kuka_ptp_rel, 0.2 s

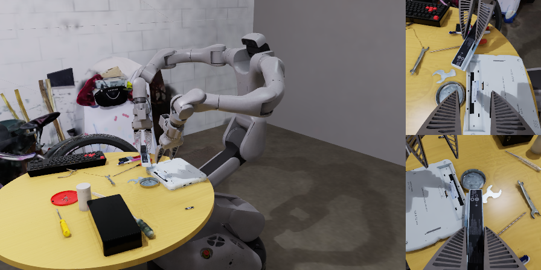R joints 3 -47 -97 -94 56 -49 35, 319 -68 91, 14 42 -90, 94 -33 0, 32. L joints 22 53 63 -92 -18 35 -73, 297 117 118, 2 -51 -86, -100 -6 1, 63. Base. Camera 958 1581 816, -48 -81 -34, -86 51 0

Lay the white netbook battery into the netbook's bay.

R: PTP_REL {A1 0.32, A2 2.34, A3 -1.01, A4 1.87, A5 -2.55, A6 3.05, A7 3.44}
R: GRIP(21.0)
L: PTP_REL {A1 -3.49, A2 -2.47, A3 5.43, A4 4.62, A5 -0.55, A6 -4.57, A7 -0.84}
L: GRIP(63.4)
